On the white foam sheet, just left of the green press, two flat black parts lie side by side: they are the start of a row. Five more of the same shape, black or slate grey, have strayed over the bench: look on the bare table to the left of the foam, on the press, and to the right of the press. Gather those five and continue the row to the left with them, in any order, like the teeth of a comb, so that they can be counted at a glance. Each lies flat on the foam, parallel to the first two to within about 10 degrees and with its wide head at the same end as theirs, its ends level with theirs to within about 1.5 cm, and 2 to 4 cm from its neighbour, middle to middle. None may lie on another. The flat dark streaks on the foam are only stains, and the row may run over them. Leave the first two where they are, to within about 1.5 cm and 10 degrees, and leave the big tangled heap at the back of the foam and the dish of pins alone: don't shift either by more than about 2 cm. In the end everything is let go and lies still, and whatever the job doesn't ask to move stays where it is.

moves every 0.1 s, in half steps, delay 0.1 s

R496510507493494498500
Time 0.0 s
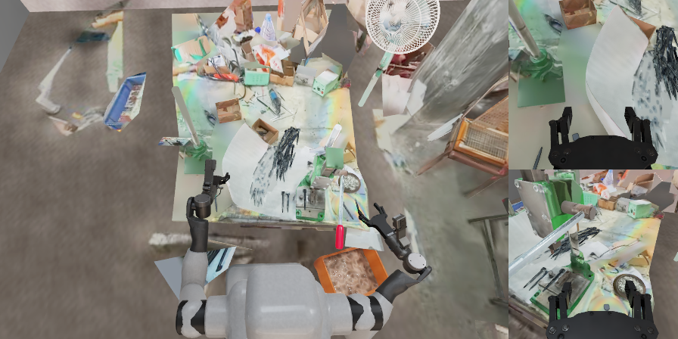C566 R618784332461526588591500540072e589777218 L456791377511560579599499486073e439778251

R492522517489490497500
R482542534478476496500
R473562545468466496500e620454535
R470572550463454500487e642434571
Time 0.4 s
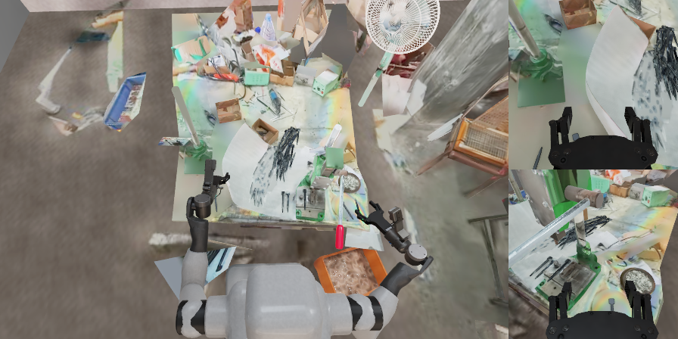C566 R615790336452536580586503551072e598774224 L456791377511560579599499486073e439778251

R469590544458444505487
R480590533461446515460
R499590519464454518466e615322690
R509574502472470510478e576352647
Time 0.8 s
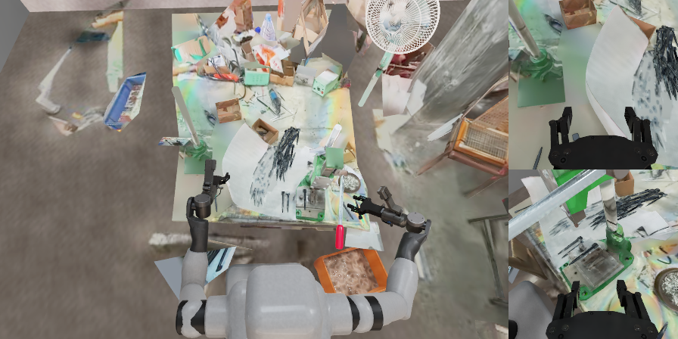C566 R607803345425545548562522575042e621760243 L456791377511560579599499486073e439778251

R544604502476498482485e557384588
R589638507479522454490e550408538
R601660512484544440493e540440493
R575656508488550443500e519480472
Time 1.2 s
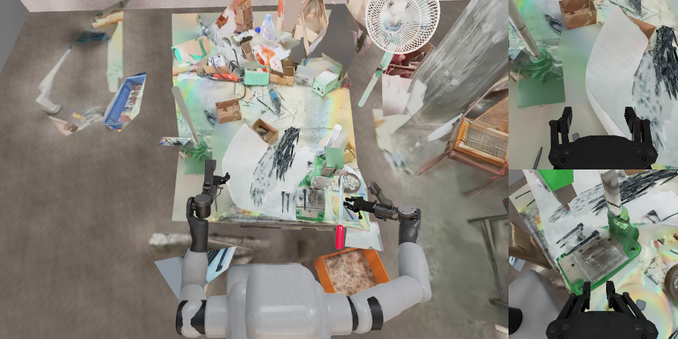C566 R609819350431557545566523572021e629747254 L456791377511560579599499486073e439778251

R526620503494538462500
R507590509499530475500
R507564511503524482500
R502550506503518489500
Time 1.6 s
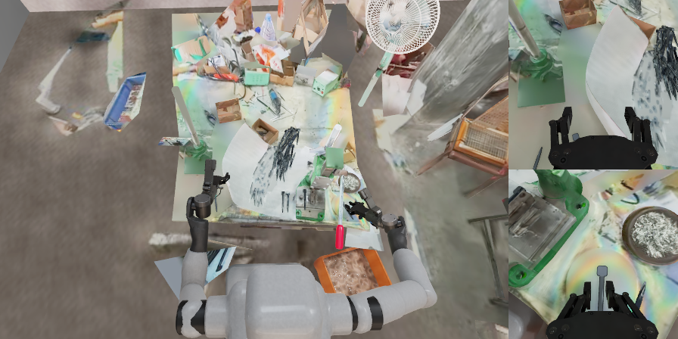C566 R617842353464573558587504549020e630747250 L456791377511560579599499486073e439778251

R501526502501508496500
R498508499
hold
hold
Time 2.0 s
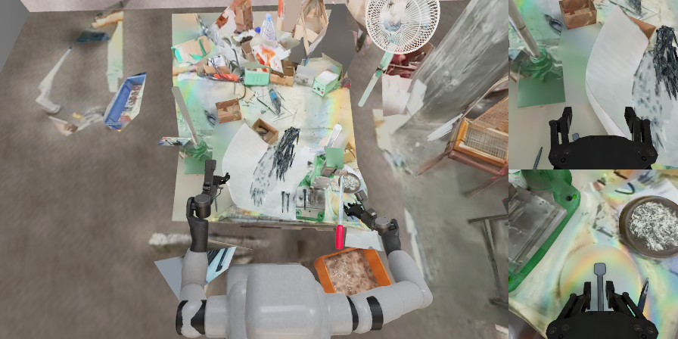C566 R617846353469573561590501545020e628749250 L456791377511560579599499486073e439778251

hold
R504504499
R505508496
R505510496
R503510495
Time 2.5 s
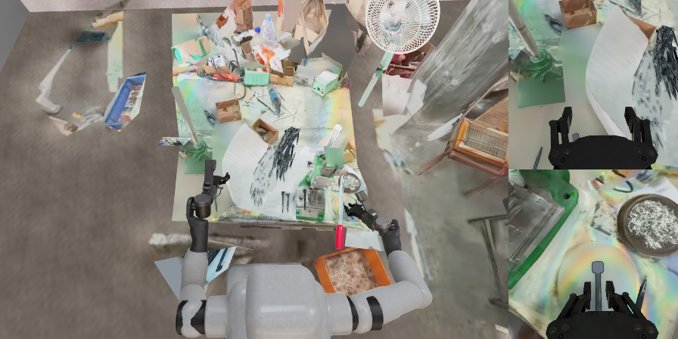C566 R618847353470573561590500544020e628750250 L456791377511560579599499486073e439778251

R503512495
R501512498
R501514498
R499510498
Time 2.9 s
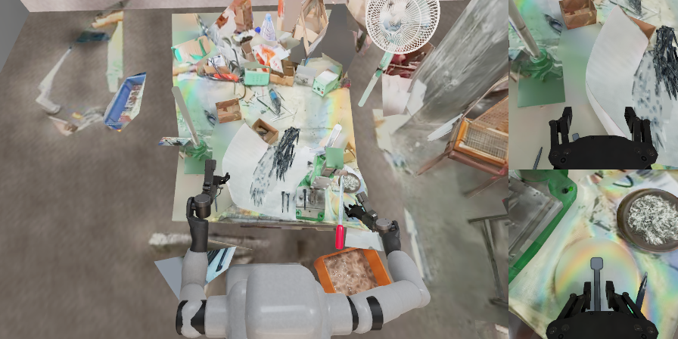C566 R619849352470573561590500544020e627751251 L456791377511560579599499486073e439778251

R499508498
R498506501
R498508501
R496508499
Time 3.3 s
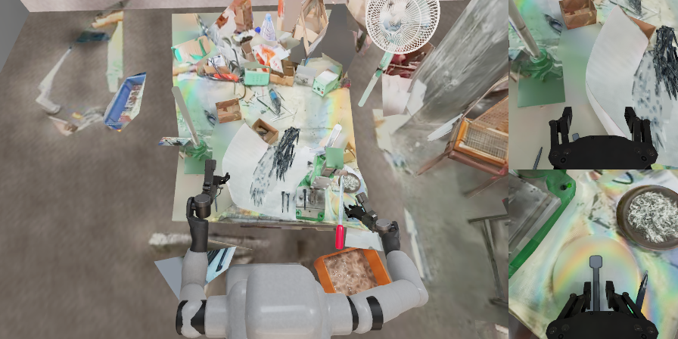C566 R620851352470573561590500544020e627752251 L456791377511560579599499486073e439778251

R498508499
R498508501
R498508501
R498506501
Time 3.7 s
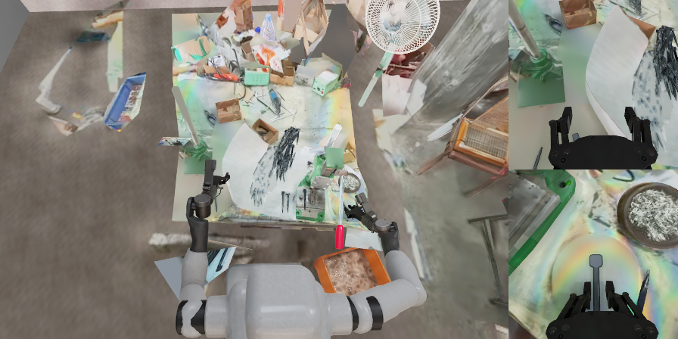C566 R620852352470573561590500544020e626752252 L456791377511560579599499486073e439778251

R498508499
R498508499
R496508499
R500500500
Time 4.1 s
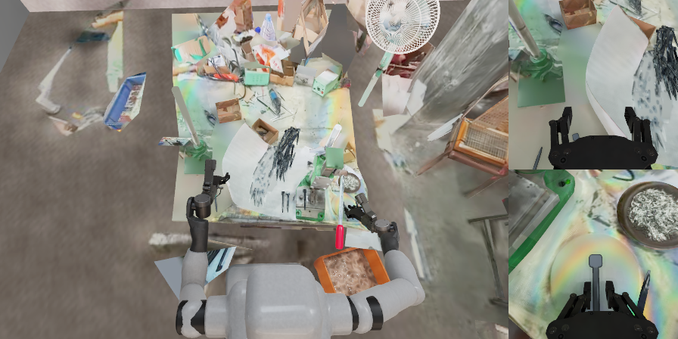C566 R620853353470573561590500544020e625753252 L456791377511560579599499486073e439778251

R500500500
hold
hold
R499504498500500500495
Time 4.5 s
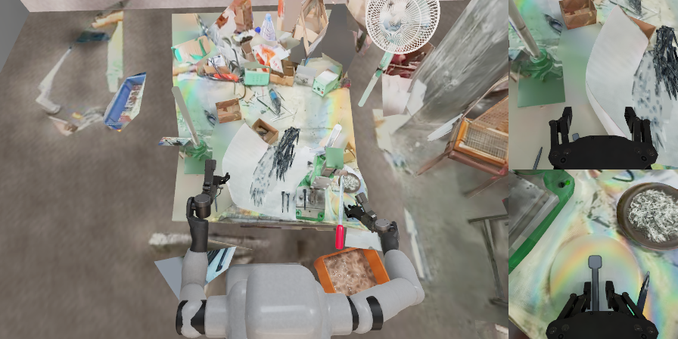C566 R620853353469573561590500544020e625753253 L456791377511560579599499486073e439778251

R499506498500500500495
R498508499500500500491
R498510499500500500492
R497508497500500500493
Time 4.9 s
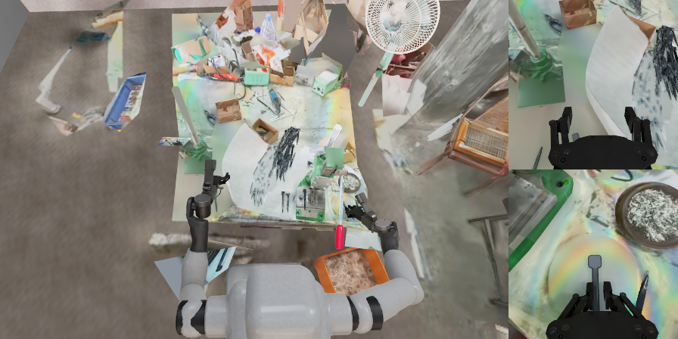C566 R620853353470573561590500544012e625753253 L456791377511560579599499486073e439778251

R497508497500500500495
R496506495498500501495
R496506495498500501495
R496506495
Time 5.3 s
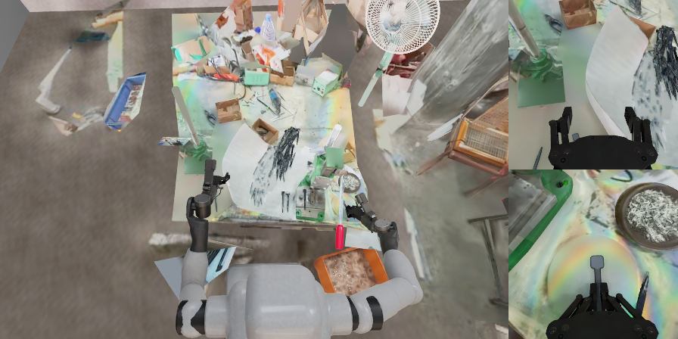C566 R620853353470573562590500544005e625753252 L456791377511560579599499486073e439778251

R496506495
R496506495498500501505
R499506496
R494488493
R489470491501502502500
R469448479504510507500
R448436469505516511500
R414442451507520519500
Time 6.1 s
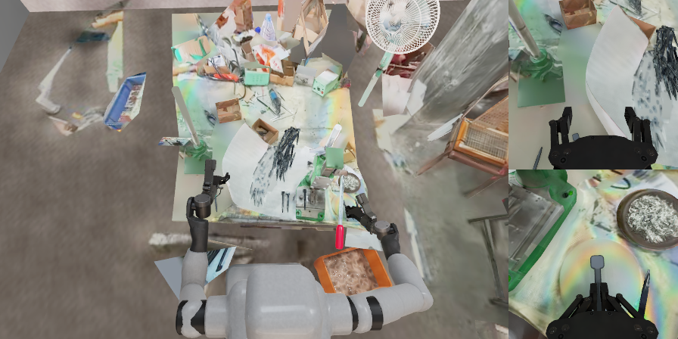C566 R616846351471571564592502539005e629749246 L456791377511560579599499486073e439778251

R399450443511524524500
R384470441512526528500
R382480449515526531500e484524440
R375494462516524535500e461558442
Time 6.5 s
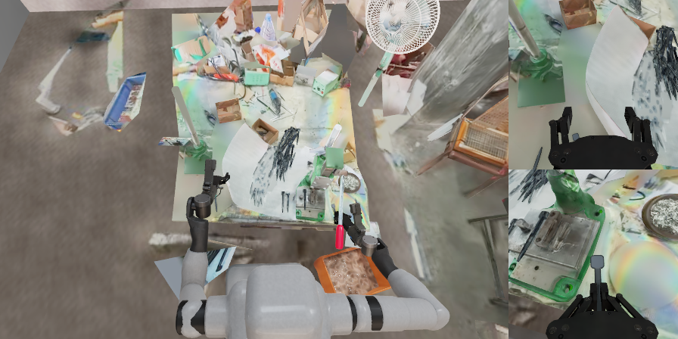C566 R597838341473560575596516522005e632745234 L456791377511560579599499486073e439778251

R380504473516524535500
R379506492512522530500
R376506503509520525500
R374496524502516516500
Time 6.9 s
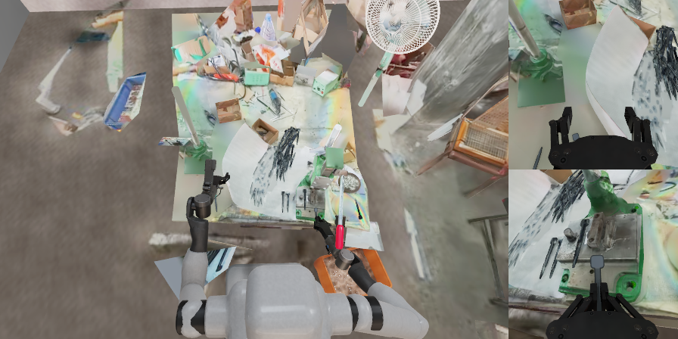C566 R572838337475547585593535509005e622759226 L456791377511560579599499486073e439778251

R380490539496514509500
R383484557492510502500e414566528
R385490563489508499500e403562539
R401502577485508492500
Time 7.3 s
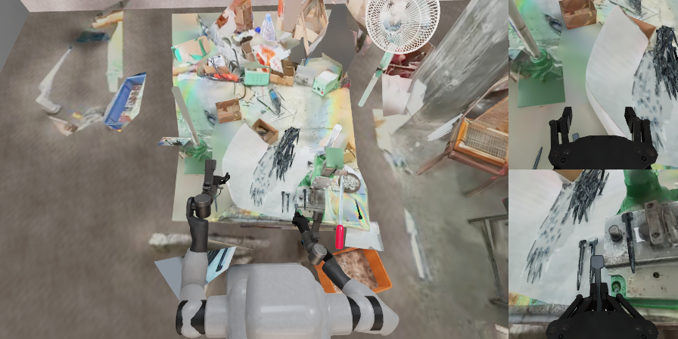C566 R548839344480550584592539499005e606772230 L456791377511560579599499486073e439778251

R411518585481504484500
R433528581483498482500
R454534573485496481500
R476538550488498485500
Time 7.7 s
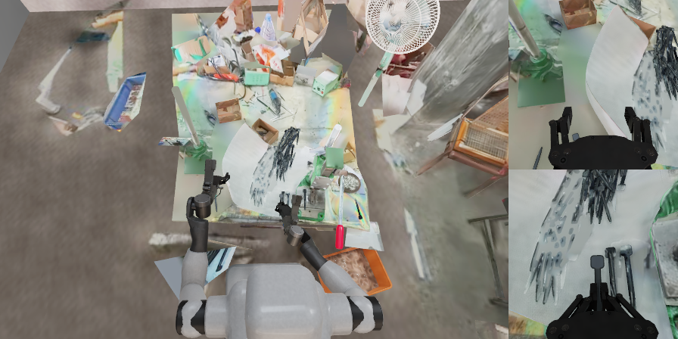C566 R532843359487562577596528493005e588779246 L456791377511560579599499486073e439778251

R482532534491500490500
R494528516494500493500
R498518509
R501510504
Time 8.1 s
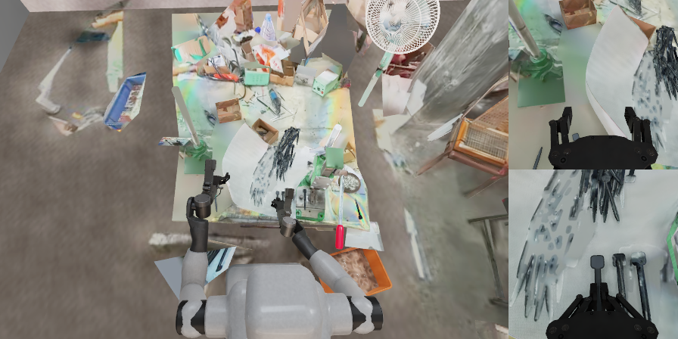C566 R528850365491568573597521493005e581779255 L456791377511560579599499486073e439778251

hold
R499496504
R501496502
R501496502
hold
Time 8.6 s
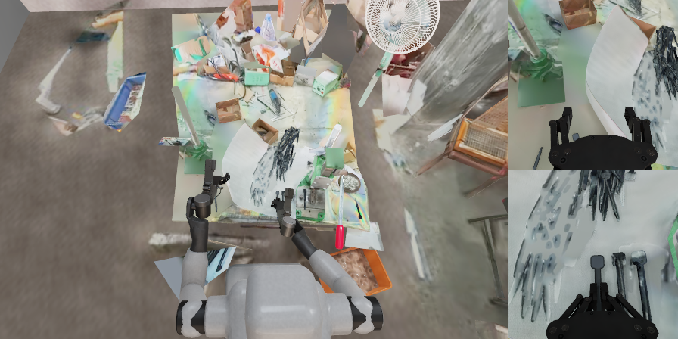C566 R528851365491568573597521493005e580779255 L456791377511560579599499486073e439778251

hold
hold
R504502505502500499500
R505504509502498501500
R502504506500498500515
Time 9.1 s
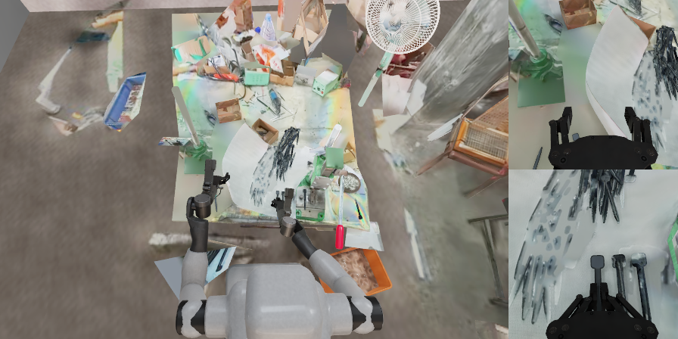C566 R528850366490567574597522493005e580779255 L456791377511560579599499486073e439778251

R503502503500500500515
R502500499500500500511
hold
hold
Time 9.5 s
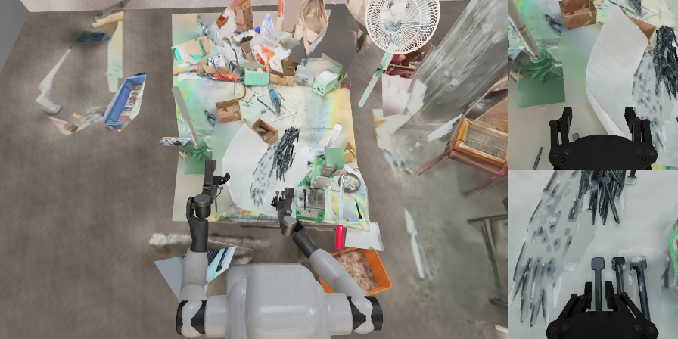C566 R529850366490566574597522494018e581779256 L456791377511560579599499486073e439778251

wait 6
R503486497
R507470494501500498500
R534444480508502492500
R554426464513504488500
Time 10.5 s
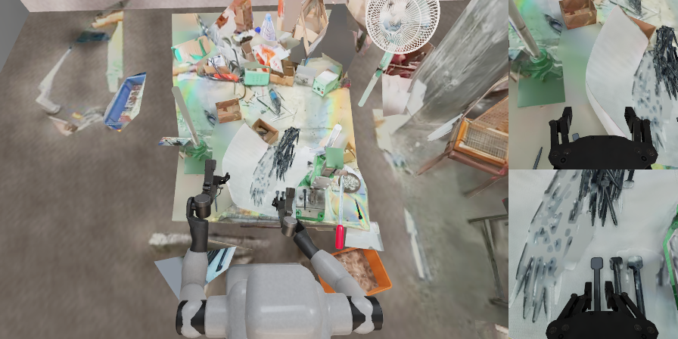C566 R531846365491566575598520494018e583779253 L456791377511560579599499486073e439778251

R588434457516512481500
R607446458519518478500
R608474470516514481500e538492442
R596496480510508483500e529492455
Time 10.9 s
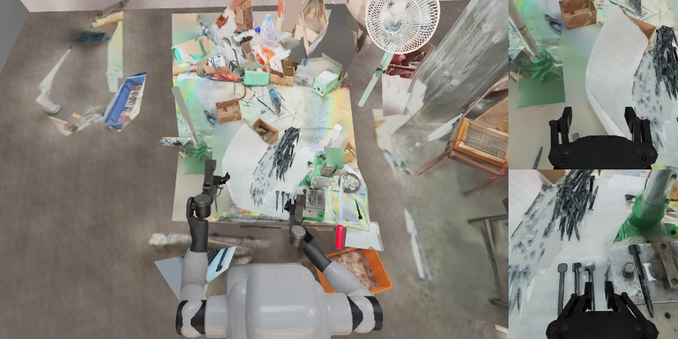C566 R549835357507557582599507487018e594777243 L456791377511560579599499486073e439778251

R578506491505506488500
R560504498502504493500
R530500502
R511498503
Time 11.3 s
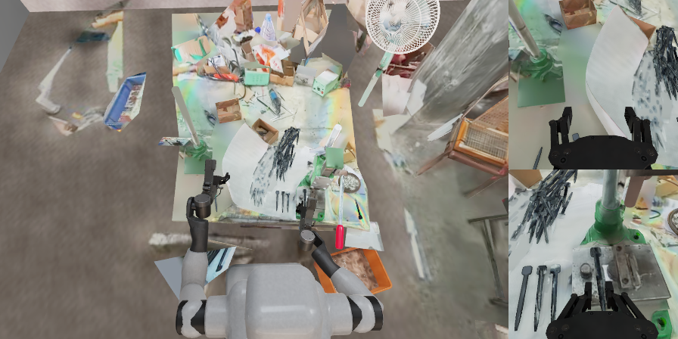C566 R563835355514554583599500484018e599776237 L456791377511560579599499486073e439778251

hold
hold
R501504502
R501508504
R501510502
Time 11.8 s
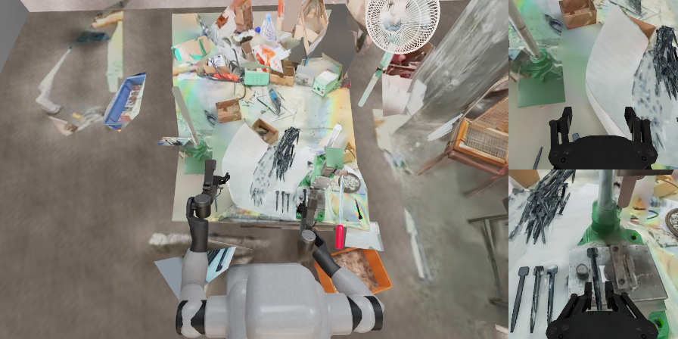C566 R564836355514554583599500483018e599776237 L456791377511560579599499486073e439778251

R497508505502502499500
R497510505
R497510503
R499506502
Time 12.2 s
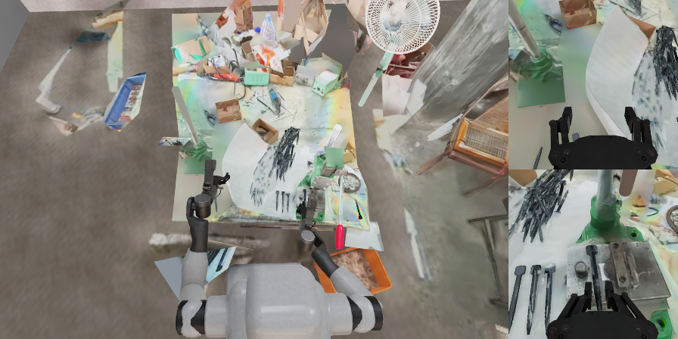C566 R564838355515554583598500482018e598776238 L456791377511560579599499486073e439778251

R497504503
R499504502
R497504503
R497504503
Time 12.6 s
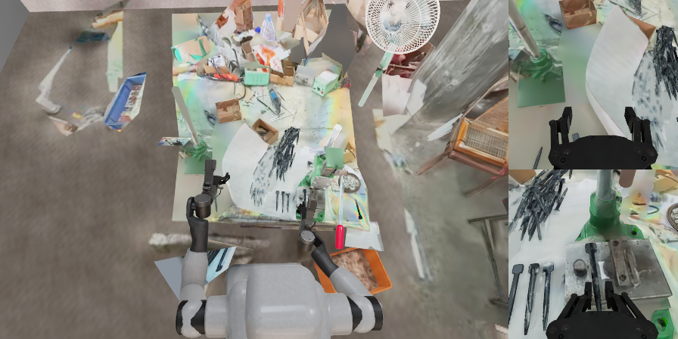C566 R564840355515554583598500482018e598776238 L456791377511560579599499486073e439778251

R497504503
R499504502
R497504503
R497506503
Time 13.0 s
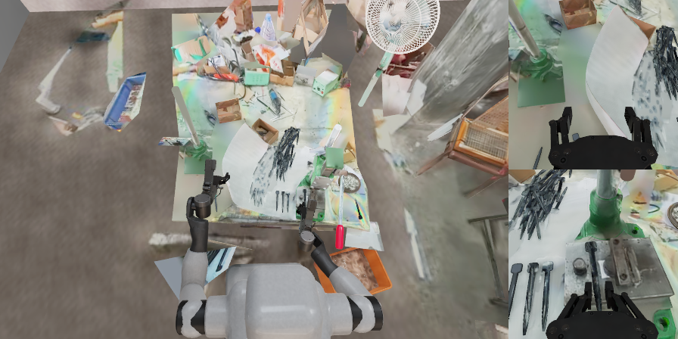C566 R564841356515553583598500482018e597777238 L456791377511560579599499486073e439778251

R500500500
R500500500
hold
hold
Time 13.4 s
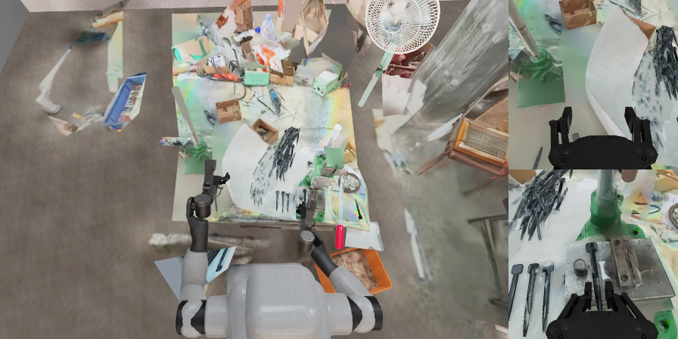C566 R564841356515553583598500483018e597777238 L456791377511560579599499486073e439778251

R500502500500500500495
R500504500500500500495
R500506500500500500492
R500508500500500500493
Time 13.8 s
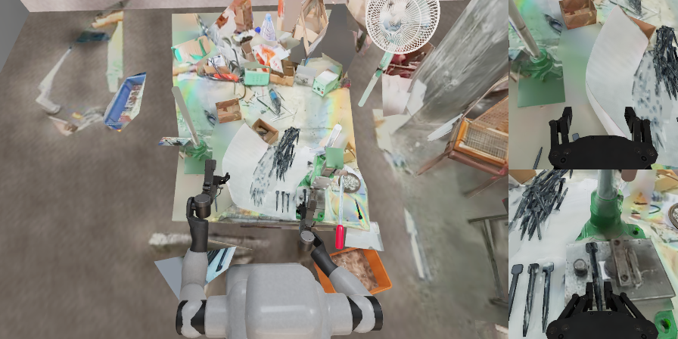C566 R564841356515553584598500483014e597777238 L456791377511560579599499486073e439778251

R500508500500500500494
R499506498500500500495
R499506498499500498495
R499506496498500499495
